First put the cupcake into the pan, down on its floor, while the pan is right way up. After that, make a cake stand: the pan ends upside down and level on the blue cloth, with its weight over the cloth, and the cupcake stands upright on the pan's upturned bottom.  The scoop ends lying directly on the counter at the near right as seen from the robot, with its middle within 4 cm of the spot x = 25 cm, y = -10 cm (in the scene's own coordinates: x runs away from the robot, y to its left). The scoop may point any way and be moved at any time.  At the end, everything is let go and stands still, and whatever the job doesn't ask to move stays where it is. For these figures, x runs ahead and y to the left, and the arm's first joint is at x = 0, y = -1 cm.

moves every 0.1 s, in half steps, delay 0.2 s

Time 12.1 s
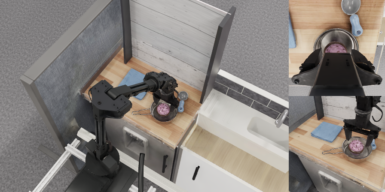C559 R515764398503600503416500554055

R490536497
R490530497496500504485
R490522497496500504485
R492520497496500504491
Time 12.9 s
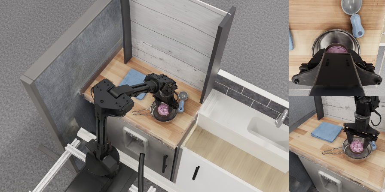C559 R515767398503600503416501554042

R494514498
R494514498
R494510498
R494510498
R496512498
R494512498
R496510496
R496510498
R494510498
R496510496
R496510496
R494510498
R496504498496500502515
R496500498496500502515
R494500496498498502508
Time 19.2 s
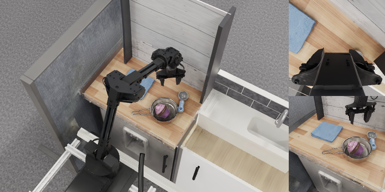C559 R519761420500600501400500495051

R479482459482584493500
R480476463485584487500
R482478465485584483500
R482482465485584479500
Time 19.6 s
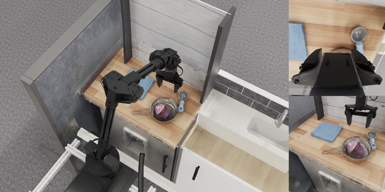C559 R517761414501599488415507552055

R482484467486584475500
R482486467486582473500
R482490469488580471500
R484492471490580467500
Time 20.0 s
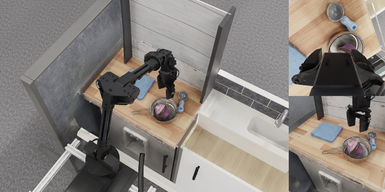C559 R515759407504597475467525591055

R488506471492570466500
R490518473494560470500
R493520478495532484500
R497520486498506496500
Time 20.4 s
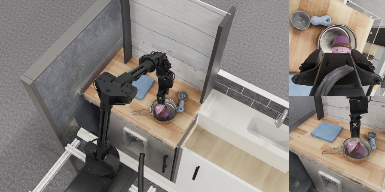C559 R513760401509593464529532590055

R497512490
R498504494
R500498496
R498500494
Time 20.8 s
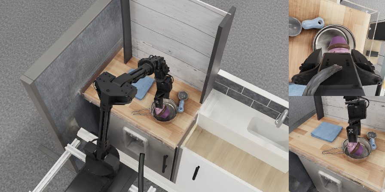C559 R512763400510592463537531587055

R500500496
R498500494
hold
hold
hold
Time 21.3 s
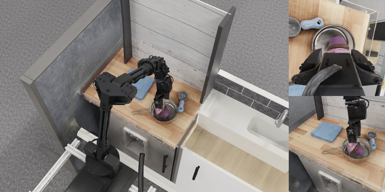C559 R512763399510592462538532587055

hold
R502512494
R503524490
R501518492
R501514492
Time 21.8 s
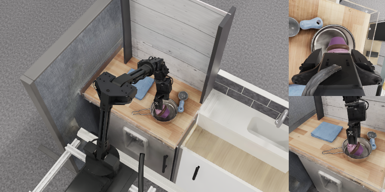C559 R512764399511592463537531587055

R503518490
R503518490
R503516490
R501518490
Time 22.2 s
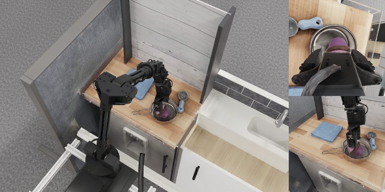C559 R512766398512593464537529588055

R501518490
R503518490
R501518490
R501516492
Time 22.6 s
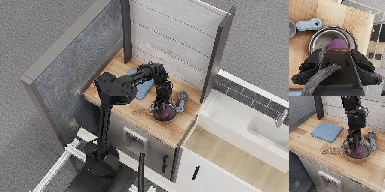C559 R513768397512593465537529588055

R502514494
R502510494
R502508494
R502508494
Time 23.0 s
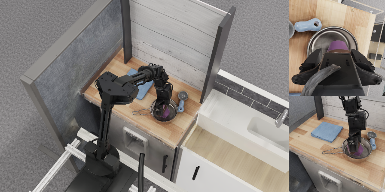C559 R513769397512593465537529588055

R502508496
R500508496
R500506496
hold
hold
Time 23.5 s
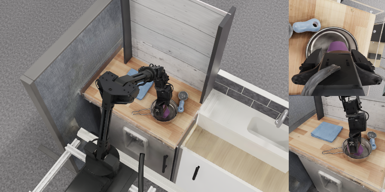C559 R513770396512592464537530588055

hold
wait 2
R500504498
R500510496
R500510496
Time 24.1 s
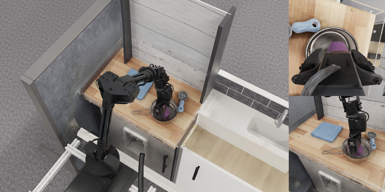C559 R513771396511592464537530588055

R500508498
R500504498
hold
hold
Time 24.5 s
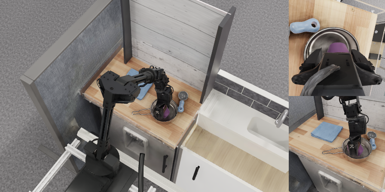C559 R513772396511592463537530588055

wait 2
R500500500500500500485
R500500500500500500485
R500500502502500500490
R498500500500500500490
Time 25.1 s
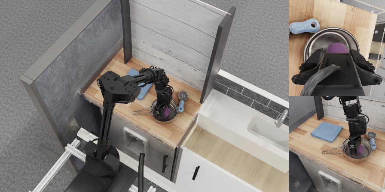C559 R513772396511592463538530588051

R500500500500500500490
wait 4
R500486500
R500474502
R498438504
R499402508
R503414516498470502490
R508434528496438506490
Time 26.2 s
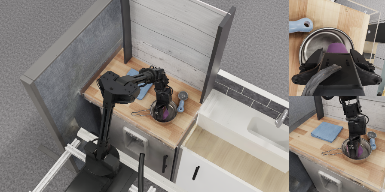C559 R512769393508590457536537585051

R506456528489426509490
R504464534487424511490
R504470534483424511490
R504476534481424511490
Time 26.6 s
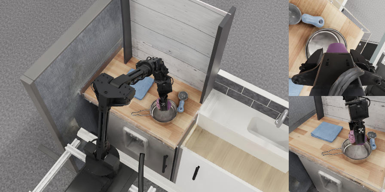C559 R514760396519588457494545589051

R502482534477424512490
R502484534475424512490
R502488536473426510490
R502494536469428510490
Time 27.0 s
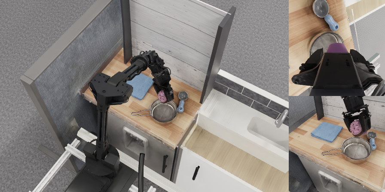C559 R516756402534585459444553563051

R500500534465428512490
R502502536467428512490
R502502536465428510490
R502502536462428508490
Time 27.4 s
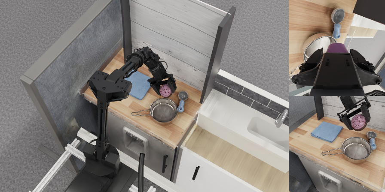C559 R517755407548578461418556510051

R502506536460430509490
R500508536458432509490
R500512534456432507490
R500512534456432505490
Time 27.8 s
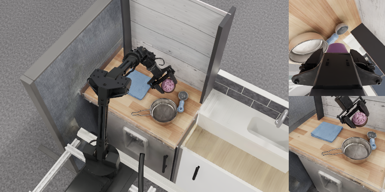C559 R519756413561572468424543452051

R500516532454434505490
R500520528452436503490
R497534522462450500490
R497544514472464500490
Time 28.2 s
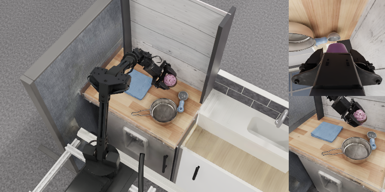C559 R521759419572566478458517411051

R494538506484482501490
R494526502494494500490
R496510502
R494502502
